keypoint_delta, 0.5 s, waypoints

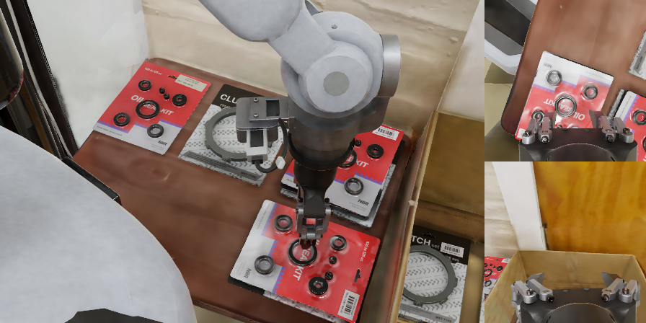R 422 408 222, 21 57 79, 97 0 -26, 90. L 84 668 397, 0 100 1, 2 -1 100, 51. Camera 731, 0 80 60, 100 0 0

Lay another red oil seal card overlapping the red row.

L510500489496501500504499492
